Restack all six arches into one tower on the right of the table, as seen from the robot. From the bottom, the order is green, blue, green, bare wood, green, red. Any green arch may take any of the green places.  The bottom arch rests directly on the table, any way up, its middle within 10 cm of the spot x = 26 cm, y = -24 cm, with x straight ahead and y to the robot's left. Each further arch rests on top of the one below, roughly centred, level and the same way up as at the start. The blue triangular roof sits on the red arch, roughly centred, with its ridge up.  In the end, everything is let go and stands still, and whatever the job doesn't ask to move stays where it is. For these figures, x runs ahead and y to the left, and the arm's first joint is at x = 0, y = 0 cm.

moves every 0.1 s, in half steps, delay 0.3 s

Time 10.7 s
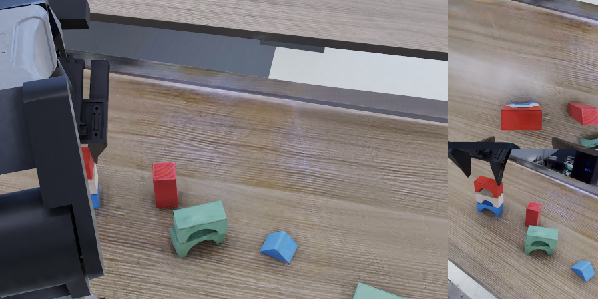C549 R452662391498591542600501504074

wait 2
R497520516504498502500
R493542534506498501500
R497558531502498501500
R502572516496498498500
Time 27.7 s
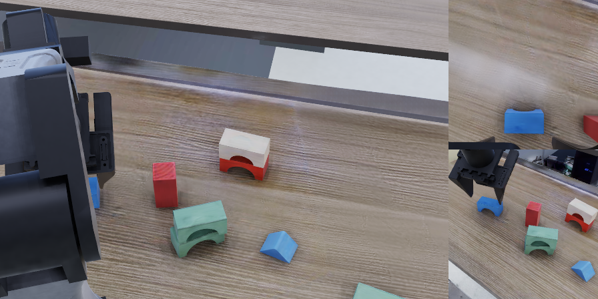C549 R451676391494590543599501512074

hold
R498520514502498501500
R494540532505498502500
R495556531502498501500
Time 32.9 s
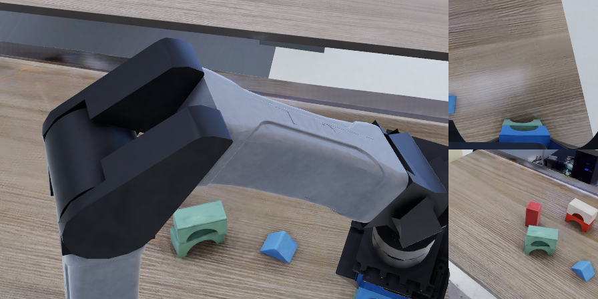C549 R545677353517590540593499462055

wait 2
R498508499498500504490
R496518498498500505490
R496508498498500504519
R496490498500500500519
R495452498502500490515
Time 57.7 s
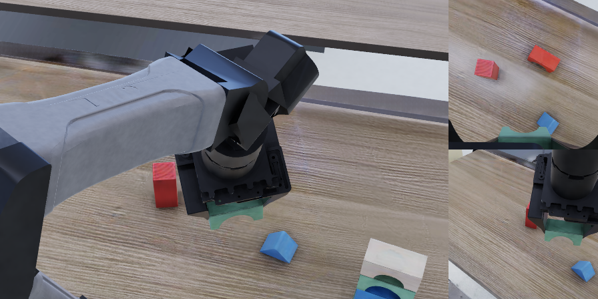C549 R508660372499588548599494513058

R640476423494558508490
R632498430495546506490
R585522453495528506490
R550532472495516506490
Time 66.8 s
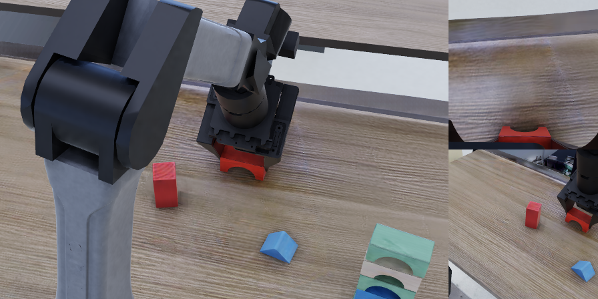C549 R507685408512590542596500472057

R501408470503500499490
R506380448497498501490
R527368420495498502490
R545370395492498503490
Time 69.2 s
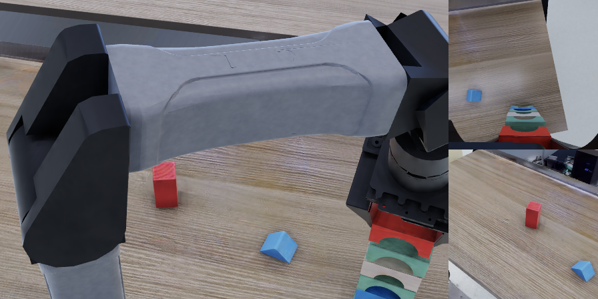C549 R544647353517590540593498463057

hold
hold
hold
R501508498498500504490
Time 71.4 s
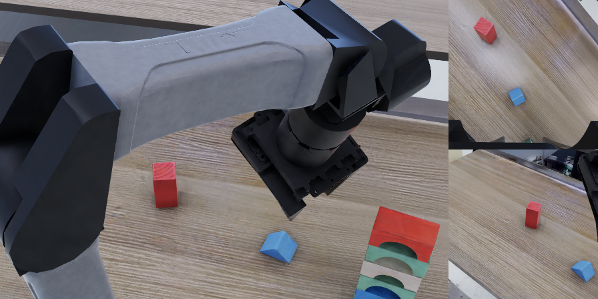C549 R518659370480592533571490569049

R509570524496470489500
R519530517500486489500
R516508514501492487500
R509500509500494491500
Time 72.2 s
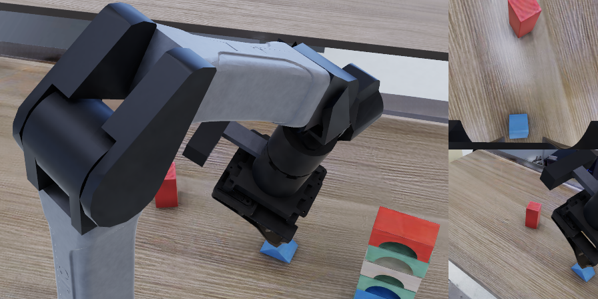C549 R516678377474594522544491589049

hold
hold
hold
hold
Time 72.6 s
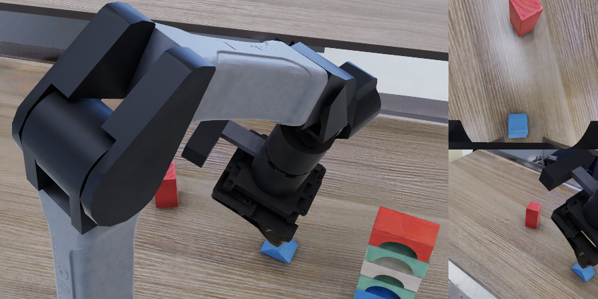C549 R516678377475594521543491590049

R495516496495500506500
R489534491491500511500
R491546491487500514500
R492552494487500514500
R496536498491500509500
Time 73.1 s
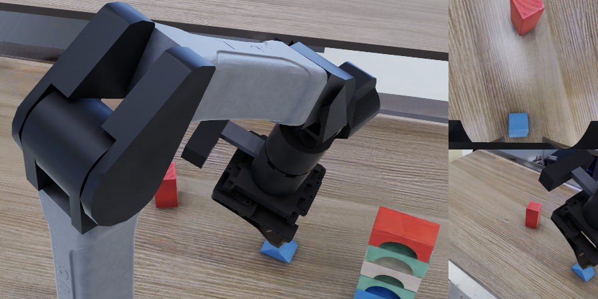C549 R516679376475595520543492590049

R501518503
R503506503
R503506503
R503504503
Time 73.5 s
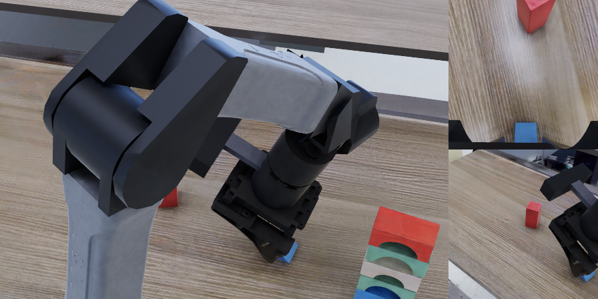C549 R514685375469594514543500590049

R503504503
R503504503
R503504503
R503500503
R505498504
R505496504
R503498503
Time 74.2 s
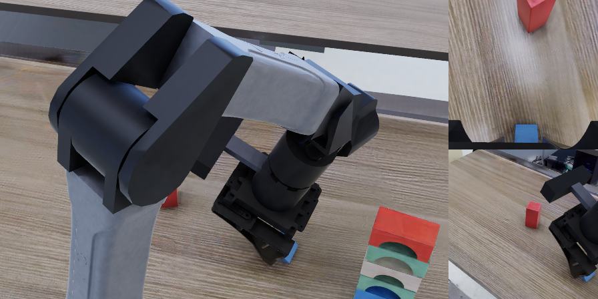C549 R514686375468594514543501590049

hold
hold
hold
R498500499500500500469
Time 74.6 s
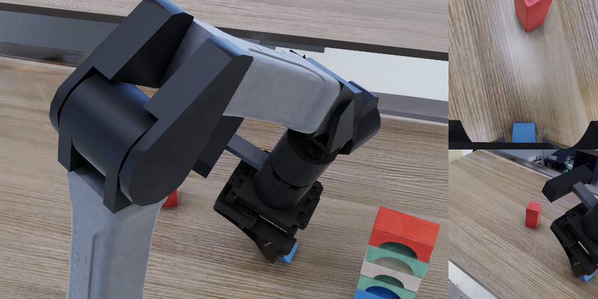C549 R515686376469594514543500590049

R498500499502500501469
R498496499502500501483
R498492499503500499493
R495468496504500495493
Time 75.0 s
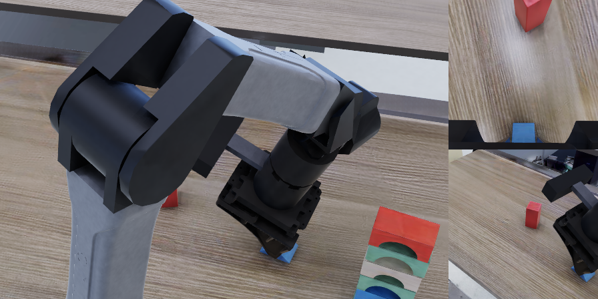C549 R515686375469594514543501590025

R494442495508500493493
R495416491505536494490
R498400486501572498490
R502404486497596503490
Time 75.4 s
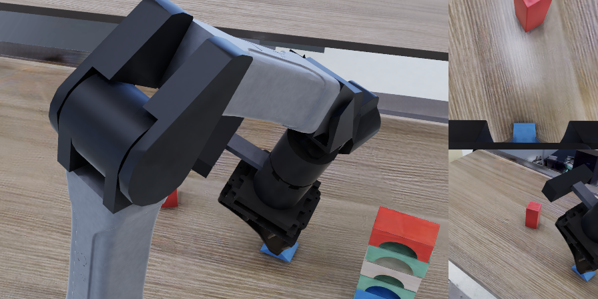C549 R515685376469594515543500590025

R505410485498608505490
R504420477497612507490
R505424469497614507490
R510426467497616507490
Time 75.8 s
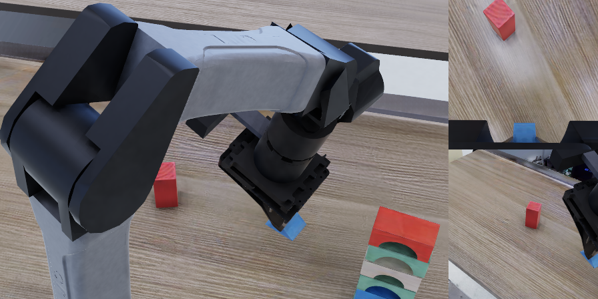C549 R517670376480595526571495571025

R513428466498616505490
R513430466498616505490
R512432464498616505490
R513434462498616505490
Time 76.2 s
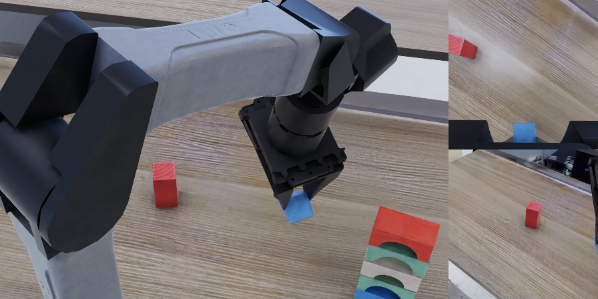C549 R519661375492594532595497532025

R512436459498616504490
R513436457498616504490
R513436456501616503490
R514438454502616501490
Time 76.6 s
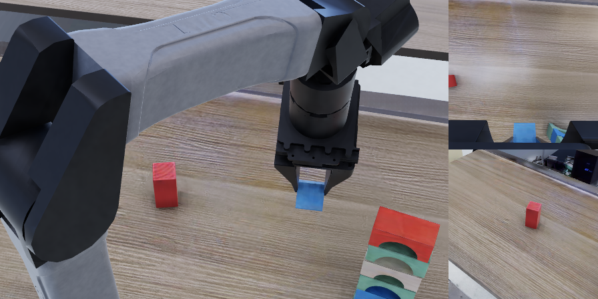C549 R524652372508594532598499479025

R514440454502616501490
R515442452499616502490
R518444451499614502490
R524452447499614502490
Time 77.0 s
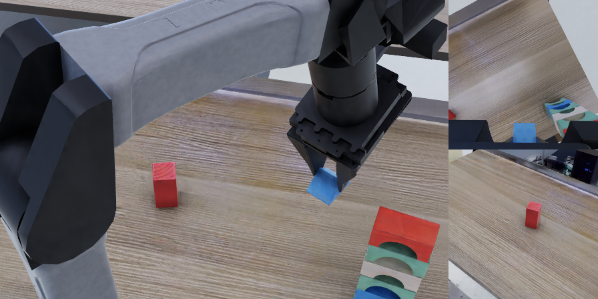C549 R528644368523594525573500432025

R527464444500614504490
R543474445501612503490
R557476447505608498490
R555510450503590499490
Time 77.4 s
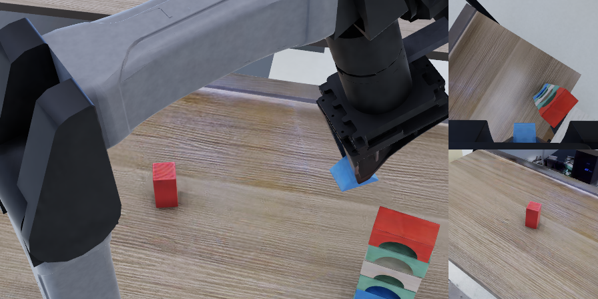C549 R534634362535593512528502404025

R546540453500574500490
R521558463498548505490
R507562475495528506490
R504542486496516505490
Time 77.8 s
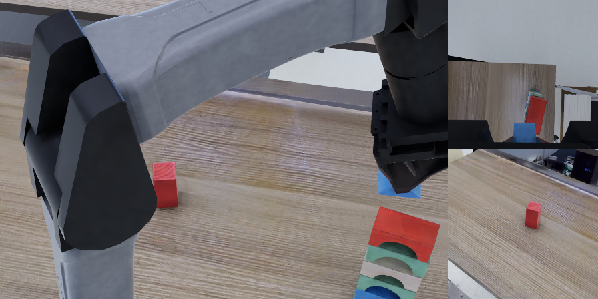C549 R544632354538592495476505403025

R506522492497510501490
R508508493499508497490
R504506491498506499490
R502506490
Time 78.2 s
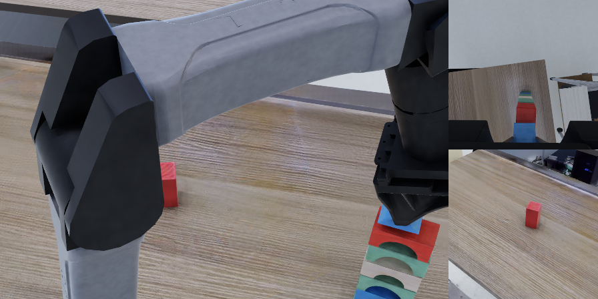C549 R544639352534594490466502406025

R500506489
R500506489
R500506491
R498504495
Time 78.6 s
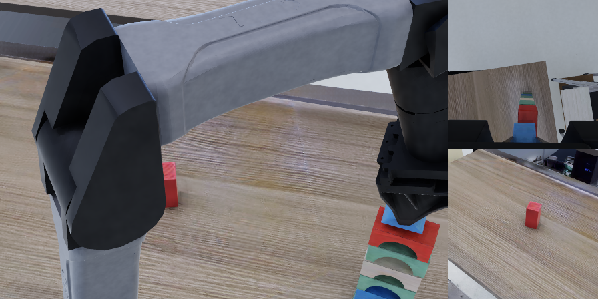C549 R545639352535593490465502406025

hold
hold
hold
hold
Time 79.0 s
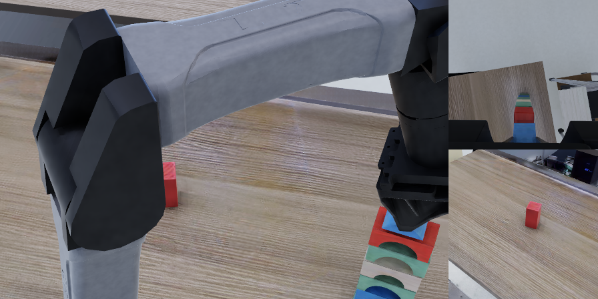C549 R545640351534593488464501407025

R501506503
R501514503498500504490
R503516503
R504516502498500505490
R503510503498500504531
R503508503499500502531
R501500503502500501524
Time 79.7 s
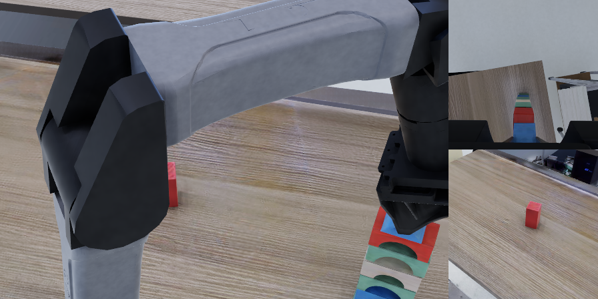C549 R545641351533594488463500407025

R497486501502500495500
R494460499506498487500
R488438497509498480500
R483418494512498473500
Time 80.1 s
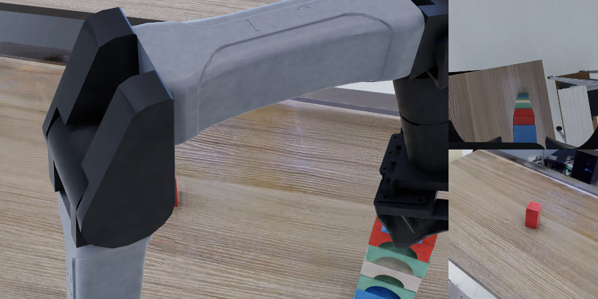C549 R545643351532594487463499407057

R477406492514498469500
R483432494511498476500
R490460498506498487500
R496486500
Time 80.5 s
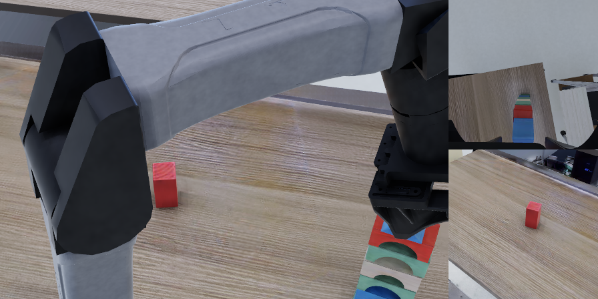C549 R544636351539592490463505407056

R498494499
R500494500
R497494501
R497494501
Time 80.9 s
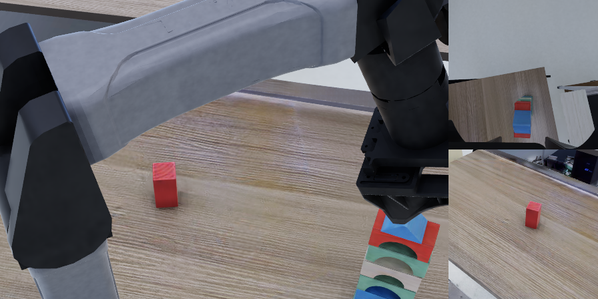C549 R542630350545589493464511407056

R497494501
R499494502
R499494502
R500494500
R499494502
R499494502
R499494502
R500494500
R499494502
R499494502
R499496502
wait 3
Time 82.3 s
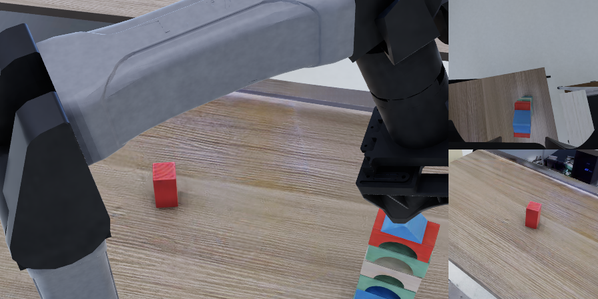C549 R542630350545589493464511407056

hold
hold
hold
hold
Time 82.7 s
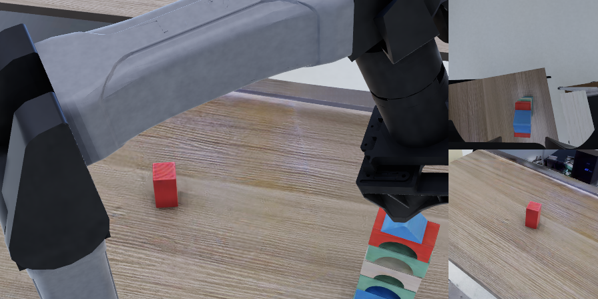C549 R542629350546589493464511407056

hold
hold
hold
hold
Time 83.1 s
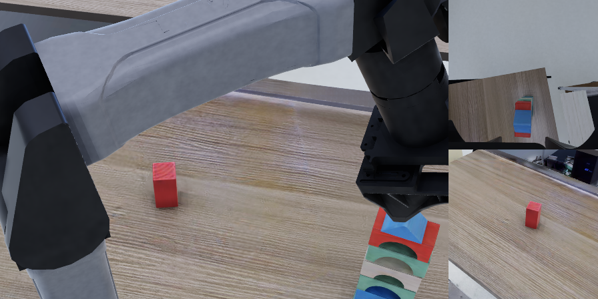C549 R542629350546589494464512407056

hold
hold
hold
hold
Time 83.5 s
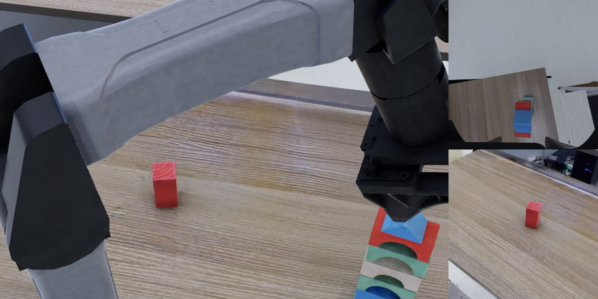C549 R542629350546589494465512407056

done
